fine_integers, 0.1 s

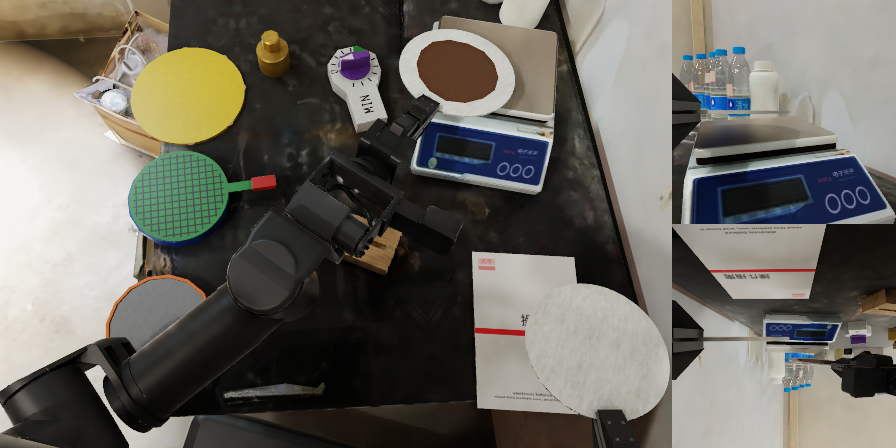R 230 -334 112, 96 25 -16, 15 4 99, 3. L 556 -68 125, 92 -36 -15, -15 4 -99, 3. Camera 155 -53 719, 35 9 -93, 25 -97 0
22993,-33425,11164,11812,15236,13047,280,55595,-6823,12533,-11184,16041,-13877,274

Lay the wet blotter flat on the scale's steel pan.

22993,-33426,11165,11813,15245,13051,0,57785,-11619,12897,-11321,15925,-13568,0
